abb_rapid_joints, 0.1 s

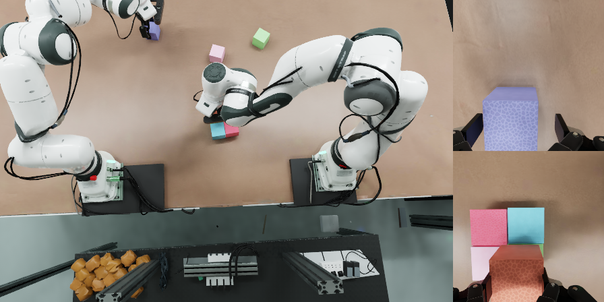R joints 42 16 26 -126 -11 141 -111, 197 -10 119, -2 1 -100, -13 99 1, 59. L joints -3 45 -20 -91 20 134 68, 657 299 47, -1 0 -100, -99 17 1, 88. Camera -200 -25 1242, 20 -1 -98, -5 -100 0
T_ROB_R: MoveAbsJ [41.7,16.3,26.4,-126.3,-10.6,141.2,-111.0], vmax, fine, tool0;
T_ROB_R: g_MoveTo 58.7;
T_ROB_L: MoveAbsJ [-3.2,45.1,-19.6,-91.3,19.8,133.5,68.0], vmax, fine, tool0;
T_ROB_L: g_MoveTo 88.5;

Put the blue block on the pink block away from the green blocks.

T_ROB_R: MoveAbsJ [43.2,18.2,25.5,-125.0,-13.1,141.3,-108.6], vmax, fine, tool0;
T_ROB_R: g_MoveTo 18.6;
T_ROB_L: MoveAbsJ [-3.7,46.7,-19.3,-89.4,20.2,133.5,67.9], vmax, fine, tool0;
T_ROB_L: g_MoveTo 49.0;
